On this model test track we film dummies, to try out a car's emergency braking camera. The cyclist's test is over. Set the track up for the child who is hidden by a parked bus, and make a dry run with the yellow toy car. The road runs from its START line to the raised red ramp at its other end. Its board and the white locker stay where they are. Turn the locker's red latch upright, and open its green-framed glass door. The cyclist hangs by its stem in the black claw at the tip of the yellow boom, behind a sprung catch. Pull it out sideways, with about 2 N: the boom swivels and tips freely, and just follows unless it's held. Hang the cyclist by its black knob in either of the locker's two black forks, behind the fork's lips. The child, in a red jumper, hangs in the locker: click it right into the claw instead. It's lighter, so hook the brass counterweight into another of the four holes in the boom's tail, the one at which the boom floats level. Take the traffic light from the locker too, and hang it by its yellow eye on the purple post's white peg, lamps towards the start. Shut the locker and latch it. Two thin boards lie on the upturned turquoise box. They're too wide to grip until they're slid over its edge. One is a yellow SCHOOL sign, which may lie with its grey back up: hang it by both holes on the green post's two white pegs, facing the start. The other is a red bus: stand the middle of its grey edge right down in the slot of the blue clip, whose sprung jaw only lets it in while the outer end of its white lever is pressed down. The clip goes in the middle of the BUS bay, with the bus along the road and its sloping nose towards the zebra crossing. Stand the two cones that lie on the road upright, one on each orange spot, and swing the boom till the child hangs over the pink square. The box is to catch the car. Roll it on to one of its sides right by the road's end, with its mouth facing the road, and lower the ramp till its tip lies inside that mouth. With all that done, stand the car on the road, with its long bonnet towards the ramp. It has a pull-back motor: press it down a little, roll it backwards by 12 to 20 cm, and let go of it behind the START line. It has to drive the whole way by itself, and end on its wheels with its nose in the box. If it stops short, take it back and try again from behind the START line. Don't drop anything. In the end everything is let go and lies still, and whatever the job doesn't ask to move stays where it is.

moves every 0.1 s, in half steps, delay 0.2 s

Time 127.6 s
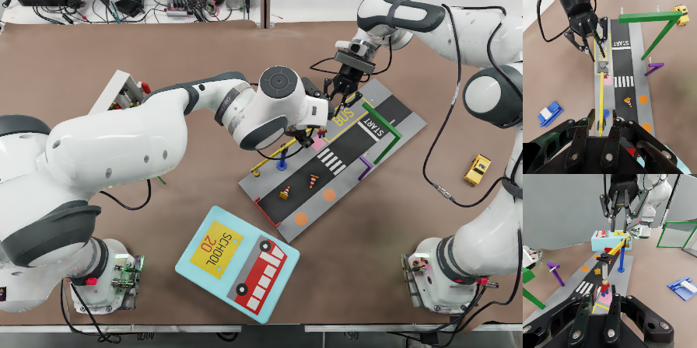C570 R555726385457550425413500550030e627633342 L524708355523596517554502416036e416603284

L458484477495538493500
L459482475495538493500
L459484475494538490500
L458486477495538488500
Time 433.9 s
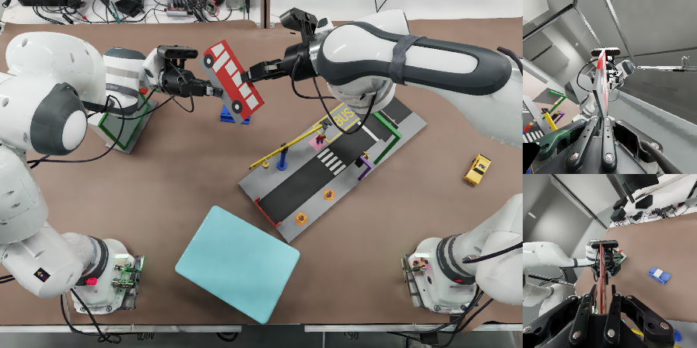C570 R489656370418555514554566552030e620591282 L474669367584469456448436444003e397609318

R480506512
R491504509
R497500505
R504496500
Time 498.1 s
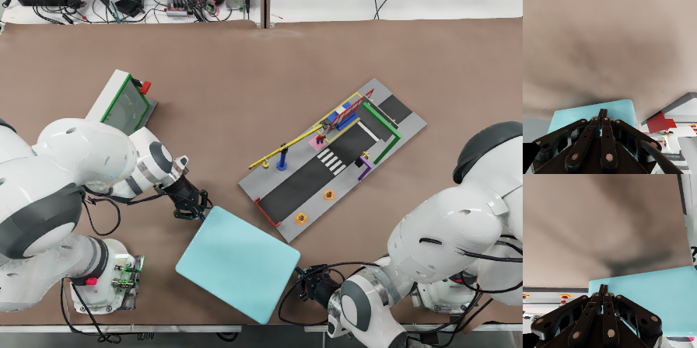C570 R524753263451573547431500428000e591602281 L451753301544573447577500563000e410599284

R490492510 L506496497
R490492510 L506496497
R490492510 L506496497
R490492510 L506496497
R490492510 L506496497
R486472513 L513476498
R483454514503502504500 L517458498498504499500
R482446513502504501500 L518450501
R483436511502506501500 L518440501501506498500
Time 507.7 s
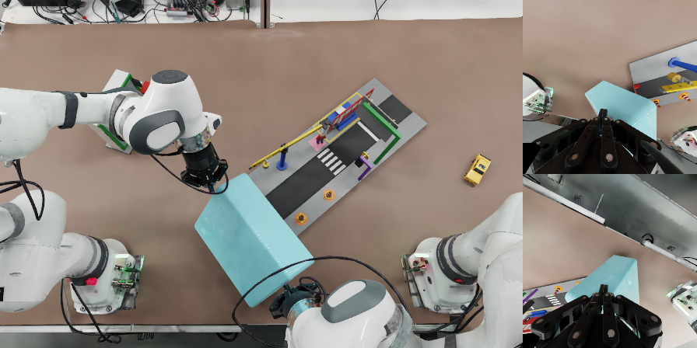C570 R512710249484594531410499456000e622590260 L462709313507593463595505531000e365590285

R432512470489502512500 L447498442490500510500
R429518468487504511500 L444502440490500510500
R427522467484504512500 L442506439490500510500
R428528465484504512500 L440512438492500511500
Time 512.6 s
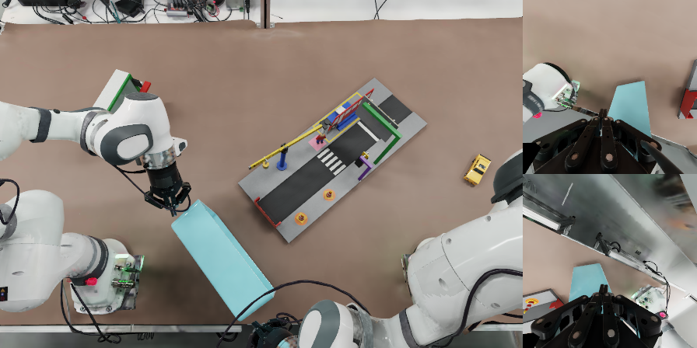C570 R492721229458587526421479442000e598598270 L435723300505583445593516533000e355592286

R536600472515480492500 L497598530505494487500
R536596472515480492500 L496596532505492487500
R536596472513480493500 L488592534507494490500
R537590470511482492500 L480584537509496496500
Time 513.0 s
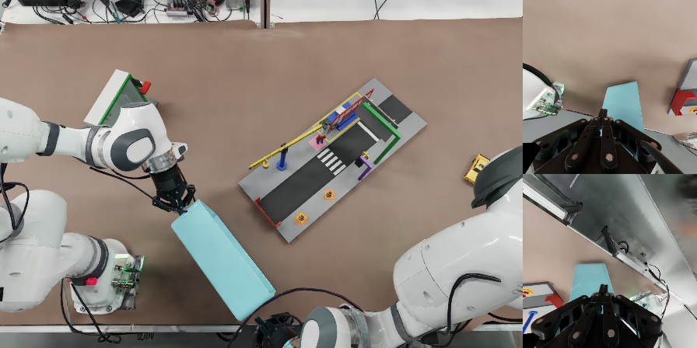C570 R494729230456584532428488431000e593600270 L439733300518580442593506537000e365591288

R536584472510484494500 L479574539510496499500
R536578472507488495500 L480564541512498500500
R535572469506490494500 L479556543512498500500
R535570469503492495500 L477544542510500503500
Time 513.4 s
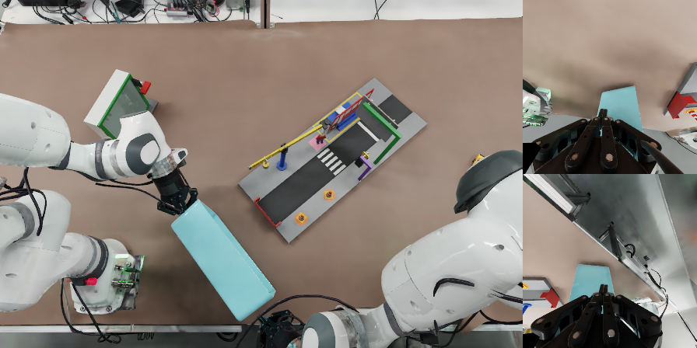C570 R495735231453581535435495424000e589603269 L441740300524578442592501539000e378591288

R535568469503492495500 L475536537509500505500
R534568471503492495500 L477528533507500504500
R537568470503492495500 L479524530505500503500
R535564469498494495500 L478522527505500503500
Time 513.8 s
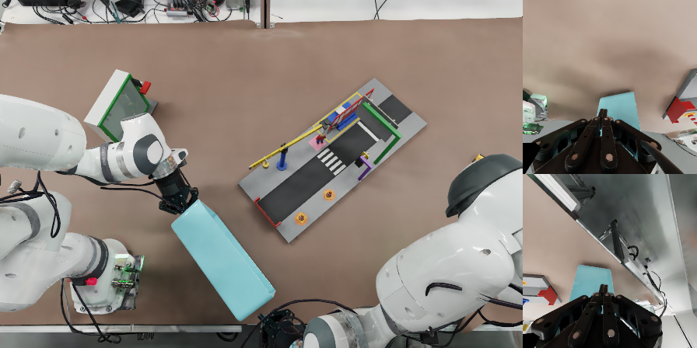C570 R496738231452579537438499421000e587604269 L440743302524579444592500539000e385592287

R533558468496496495500 L477522526505500503500
R533552468496498495500 L475522525504500505500
R532550470494500494500 L480518521504498505500
R533550468494500494500 L486510513
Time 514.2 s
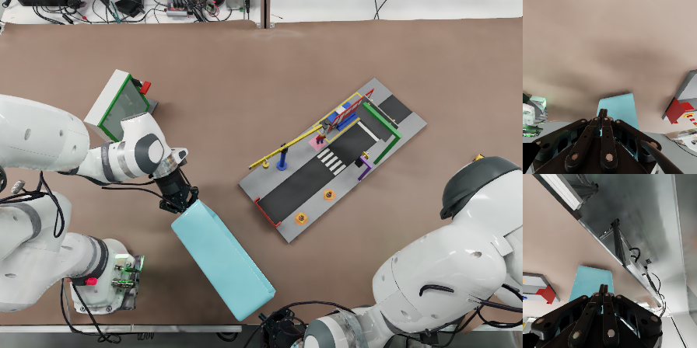C570 R496740231451579538440501420000e586605268 L440744303524580445592499539000e387592287

R533550468494500494500 L494504506
R530544471496500495500
R519532481 L504496497
R507516490 L505496496
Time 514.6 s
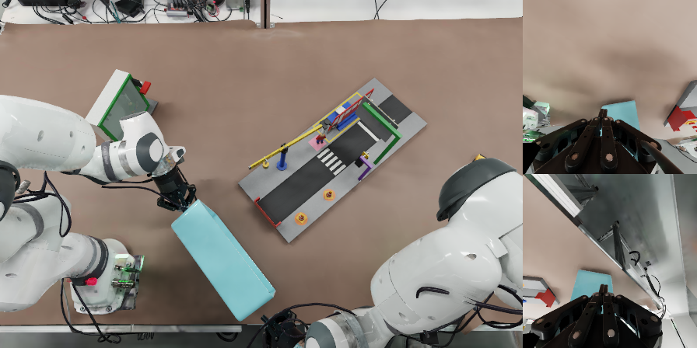C570 R499744228452580536441501420000e585606268 L437746306523581446592501540000e390592287

L505496496
R492494502 L503496495
R490490501 L503496495
R492492502 L503496495
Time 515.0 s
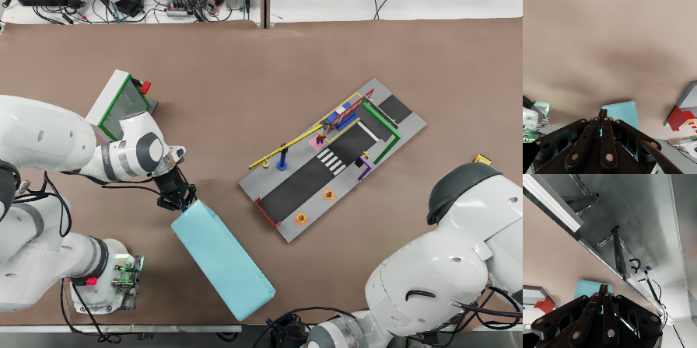C570 R501747227453581536440501420000e583608268 L437746306523581446592500540000e390592287

R495492502 L503496495
R497496501 L503496495
R499496502 L502496496
L502496496
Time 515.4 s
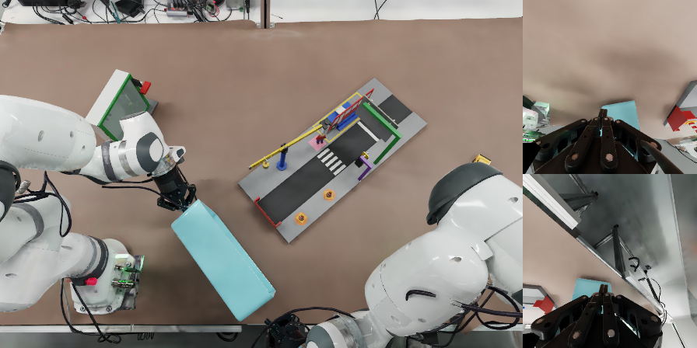C570 R500746227453581536440500420000e583608268 L437746306523581446592501540000e390592287

L502496496
L502496496
L501496498
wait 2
L496502498
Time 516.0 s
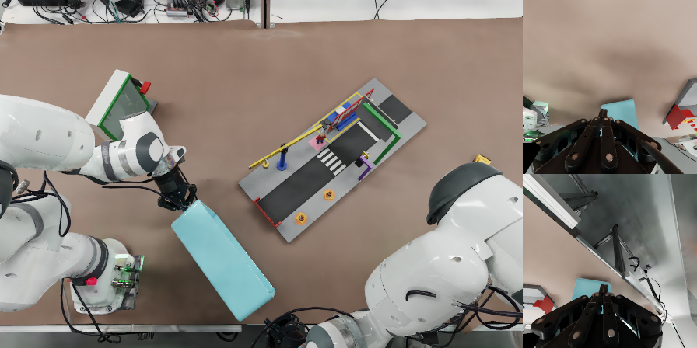C570 R500746227453581536440500420000e583608268 L438746306524581446592499540000e389592287

L496502498
L496502500
hold
hold
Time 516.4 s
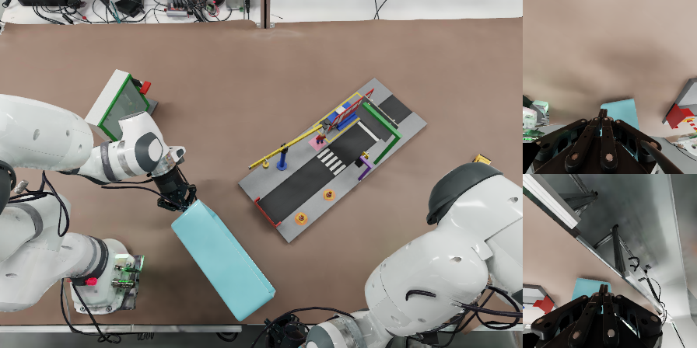C570 R500746227453581536440500420000e583608268 L438746305524581446592500540000e389592287

hold
hold
hold
R504502502
R504502502
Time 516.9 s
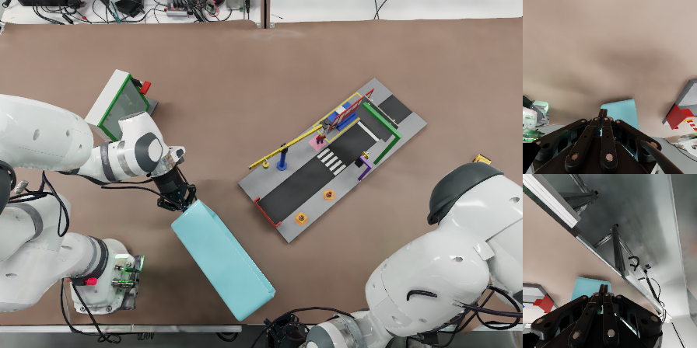C570 R500746227453580536440501420000e583608268 L438746305524581446591500540000e389592287

R494502515 L509500491
R485502528 L516500484
R485502528 L517500482
R480502528 L520502479
R480502521 L520502479
R483502511 L517502482
R483500507 L518502483
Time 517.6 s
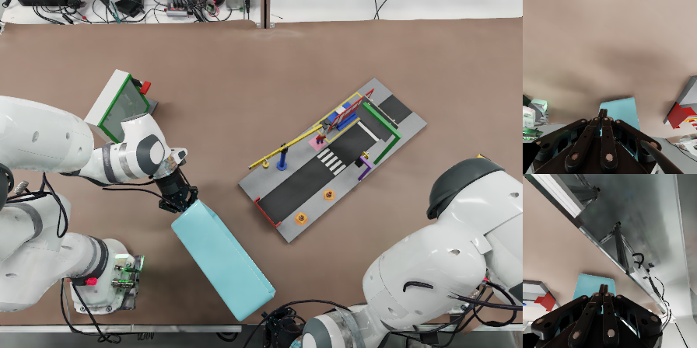C570 R498746232453580538440502420000e583608270 L439746303523581446592500539000e389592287

R482500504 L518502483
R483500502 L518502483
R483500502 L518504484
R484502500 L517504486
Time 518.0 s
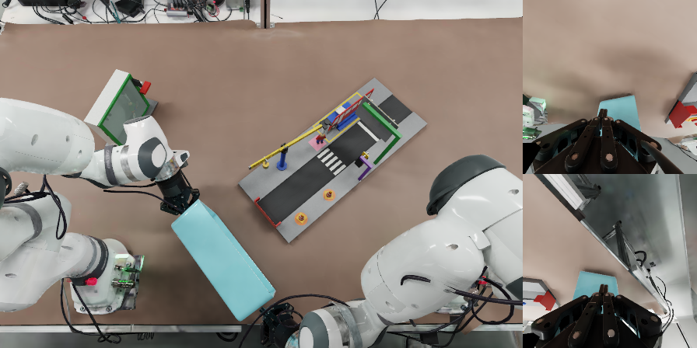C570 R497746235453580538440502420000e583608270 L441745301522581446592500539000e388592286

R484502500 L517504486
R485502499 L516504488
R485502499 L514504487
R487504500 L514504487
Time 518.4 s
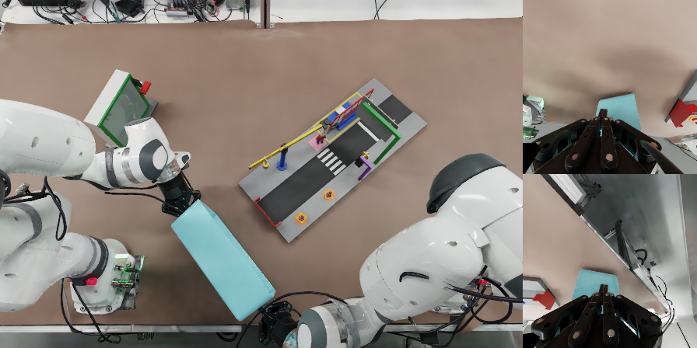C570 R496746236453580538440502420000e583608271 L442745300523581446592500539000e388592286

R486504501 L515504485
R487504500 L514502487
R487504500 L512502491
R487504500 L511502492
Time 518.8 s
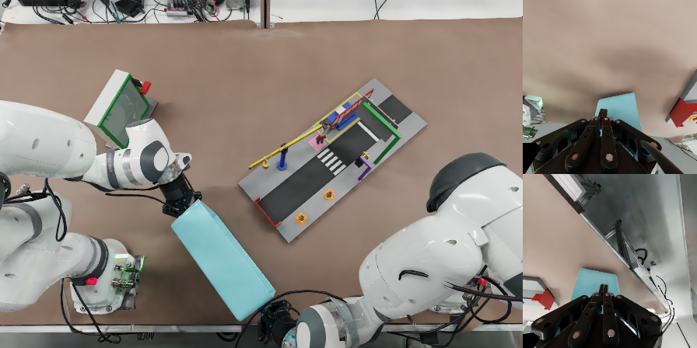C570 R495746236453580537440502420000e583608271 L442746299522581446592500539000e389592286

R487504500 L511502492
R488504500 L510502494
R490504501 L508502493
R492502502 L508502493
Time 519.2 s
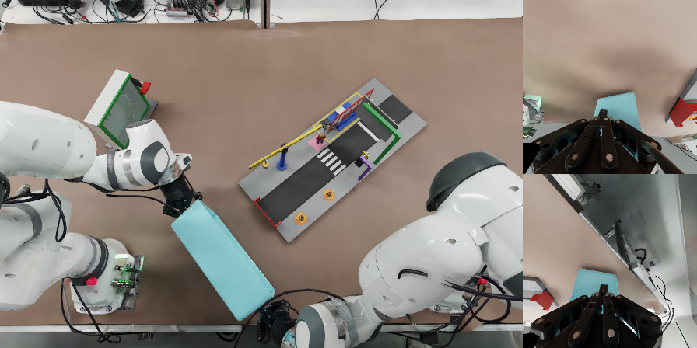C570 R495746236453581536440501420000e583608271 L443746299523581447592500540000e388592286

R492502502 L507500492
R494502503 L507500492
R493504505 L505500491
R494504506 L505500491
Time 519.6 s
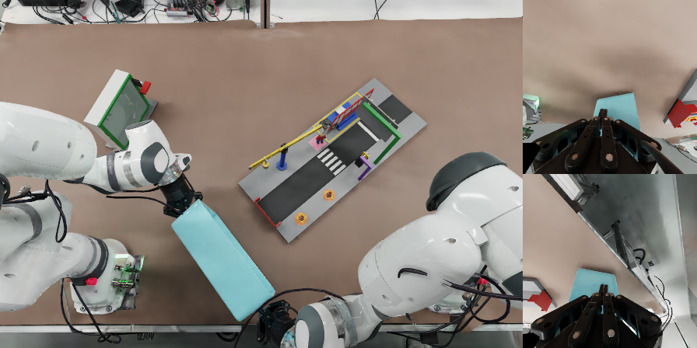C570 R494746235453581535441500420000e583608271 L443746299524582447591500541000e389592286

R494504506 L505500491
R494504506 L505500491
R494504506 L505500491
R494504506 L505500491
R491504509 L507500488
R489502512 L510500485
R493502517 L514500487
R498502520 L516498491
R504502525 L522498494496506498500
R511502531 L526498498496506500500
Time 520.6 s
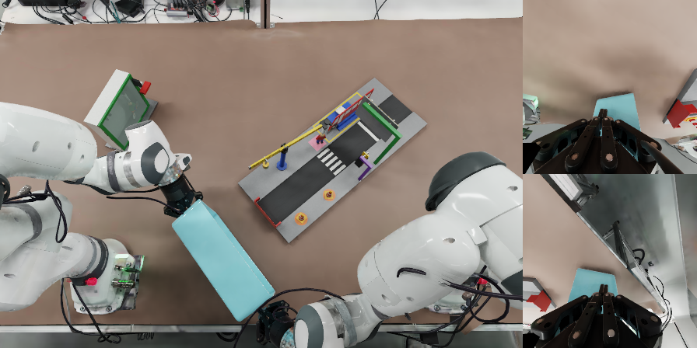C570 R494746235453581535441500419000e582608272 L444746300524582448591500542000e389592286

R517500536 L532498504496506500500
R525500541 L536498506496506500500
R531498547 L539498508496506500500
R539496551 L539498508496508500500
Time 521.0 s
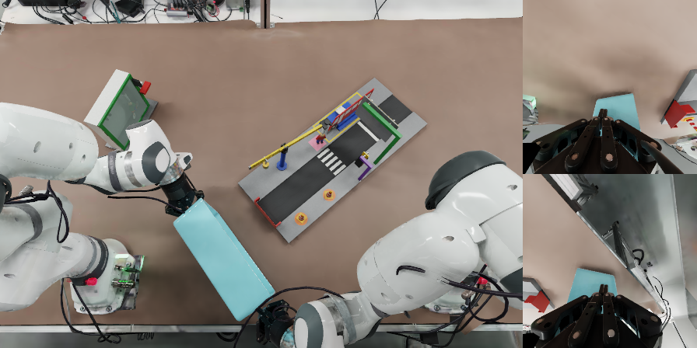C570 R494746235452581533442499418000e582608272 L445746301525582449591499542000e390592285

R546494554504506502500 L539500508493508501500
R550490559504506502500 L541500509493508501500
R555486562505506503500 L541500509493508501500
R556484565505508503500 L543502510493508501500
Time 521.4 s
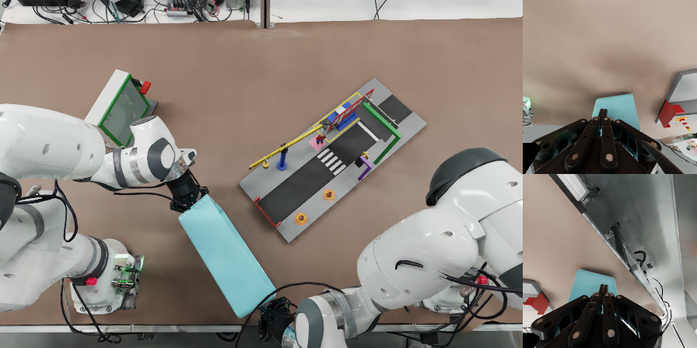C570 R496748237453582532443499418000e583607273 L449745304526582449590498543000e393593284

R556480565507508504500 L543502510493508501500
R553478565506508506500 L542502511493508501500
R551474564506508506500 L542504511493506501500
R550474563506508506500 L541502513491506500500
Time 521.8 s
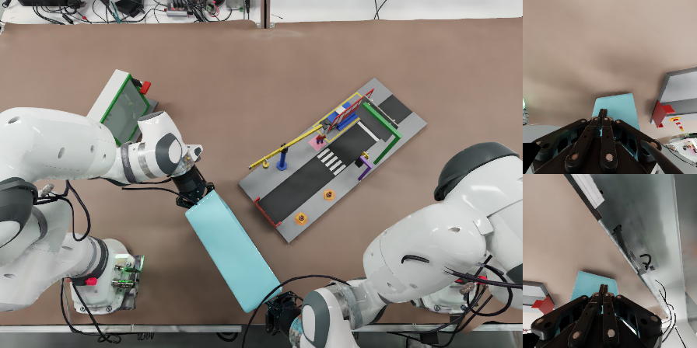C570 R502749241453583531444500417000e586606274 L454745307525583450590498543000e398594283

R549472565506508506500 L541504513490506501500
R547470564505508507500 L541504513490506501500
R545470563507506508500 L541504513492506502500
R543468562507506508500 L539504512492506502500
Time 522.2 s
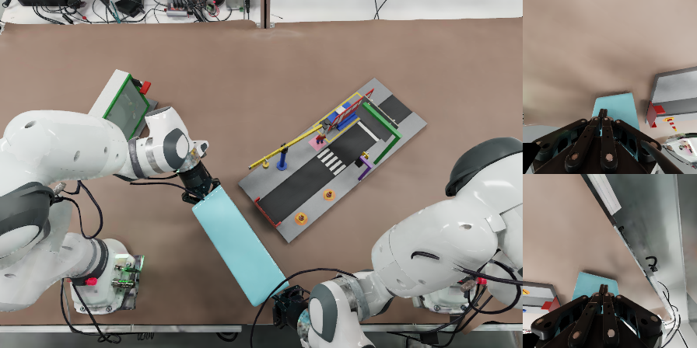C570 R507749245454583531444500417000e589603274 L458745311526583450590498543000e403596283

R543468560508508507500 L538504509492506502500
R539468558507508508500 L538504509490504501500
R537468554507508508500 L536504508490504501500
R535468553505508507500 L534504505490504501500
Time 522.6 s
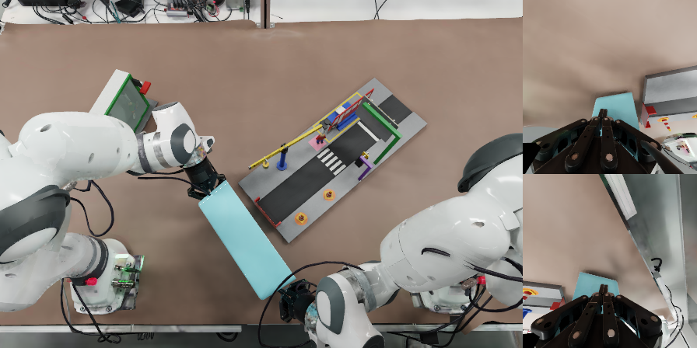C570 R511749248454583531444500417000e592601275 L462744314525583450591497542000e407598282

R528468549505508507500 L529506502490504501500
R525468546505506507500 L527506501492504502500
R525470546507506508500 L526506498491504504500
R522470544507508508500 L524506497489504503500
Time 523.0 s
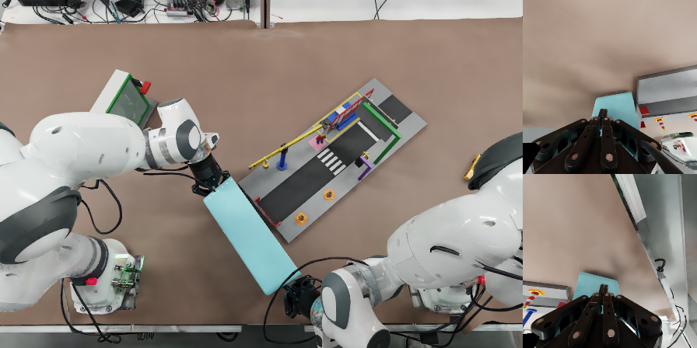C570 R514749251454583531444500417000e594600274 L465744317526583450591497542000e410599283

R524470545507508508500 L524506497489502503500
R525470546505508507500 L524506497489502503500
R522470544505508507500 L521506495490502501500
R518470542505508507500 L518506492490504501500
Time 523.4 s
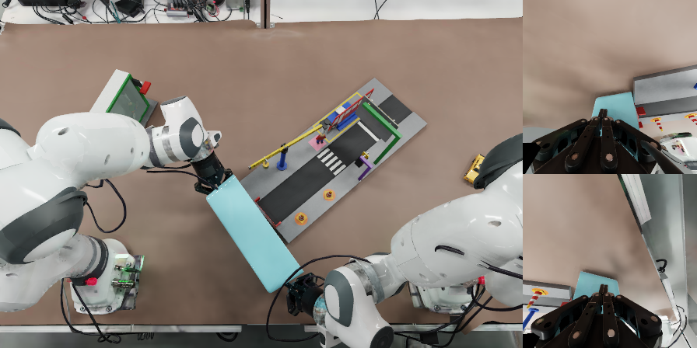C570 R516749252454583531444500417000e596599274 L467744318526583450591497542000e411600283

R514472537507508508500 L515506490489504503500
R512472536507508508500 L513506489489504503500
R510472535507508508500 L511506488489504503500
R510472535507508508500 L511506488492504502500
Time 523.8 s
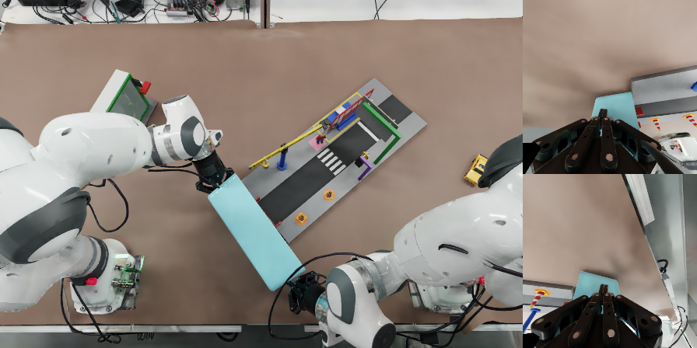C570 R517749253454583531444500417000e596599274 L467744319526583450591497542000e412600283

R510472535507508508500 L511506488492504502500
R510472535507508508500 L511506488492504502500
R510472535507508508500 L511506488492504502500
R510472535507508508500 L511506488492504502500
R510472535507508508500 L511506488492504502500
R510472535507508508500 L511506488492504502500
R510472535507508508500 L511506488492504502500
R500500500500500500500 L500500500500500500500
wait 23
R505500496 L495500504
R508500489 L493500510
R514500483 L488500514
R518500476 L485502519
R534492455 L476498535
